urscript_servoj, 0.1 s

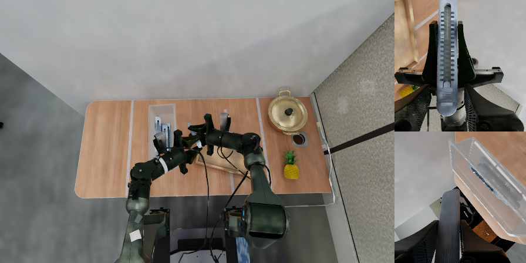R joints -7 88 -45 81 64 -1, 317 13 183, 36 86 -36, -60 -8 -79, 23. L joints 2 61 -34 -80 53 -20, 258 -4 230, 56 -75 -36, 61 7 79, 40. Camera 62 -3 931, 32 0 -95, -1 -100 0
servoj([-0.1206, 1.5413, -0.7911, 1.4137, 1.1212, -0.0109]) # right
rq_move(195) # right
servoj([0.0320, 1.0707, -0.5855, -1.4038, 0.9275, -0.3511]) # left
rq_move(154) # left

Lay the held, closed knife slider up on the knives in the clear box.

servoj([-0.1253, 1.5441, -0.7957, 1.4110, 1.1231, -0.0116]) # right
rq_move(255) # right
servoj([0.0105, 1.0718, -0.5867, -1.4072, 0.8920, -0.3433]) # left
rq_move(255) # left
